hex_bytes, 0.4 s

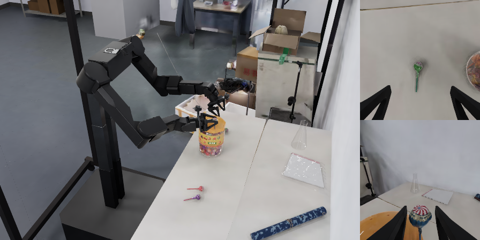R 189 1056 1539, 99 -9 11, 11 -1 -99, 41. L 255 1178 1806, 47 85 -25, -47 0 -88, 84. Camera 1318, 0 56 83, 100 0 0

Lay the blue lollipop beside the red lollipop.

7FA8008097F980E7F7AEB800800800800800800257
